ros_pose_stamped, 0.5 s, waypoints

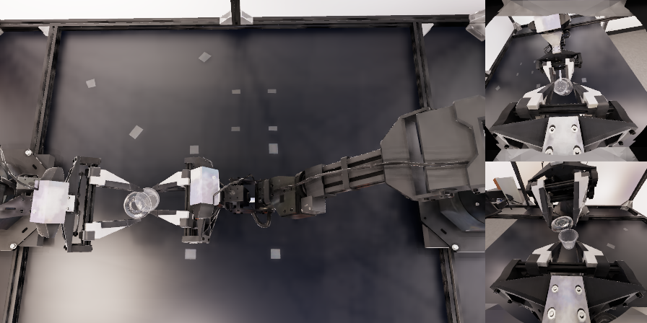R -13 143 84, -1 97 -23, 100 1 0, 32. L -28 165 131, 3 -86 -50, -99 5 -14, 46. Camera -135 -33 787, 27 2 -96, 0 -100 -2
right_pose: {position: {x: -0.0126, y: 0.1430, z: 0.0839}, orientation: {x: -0.551, y: -0.558, z: -0.438, w: 0.440}}
right_gripper: {position: 0.0320}
left_pose: {position: {x: -0.0282, y: 0.1647, z: 0.1311}, orientation: {x: 0.573, y: -0.651, z: 0.386, w: 0.315}}
left_gripper: {position: 0.0456}

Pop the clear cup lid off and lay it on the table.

right_pose: {position: {x: 0.0124, y: 0.1360, z: 0.0832}, orientation: {x: -0.552, y: -0.562, z: -0.434, w: 0.437}}
right_gripper: {position: 0.0267}
left_pose: {position: {x: -0.0638, y: 0.1542, z: 0.1187}, orientation: {x: 0.577, y: -0.646, z: 0.371, w: 0.335}}
left_gripper: {position: 0.0388}
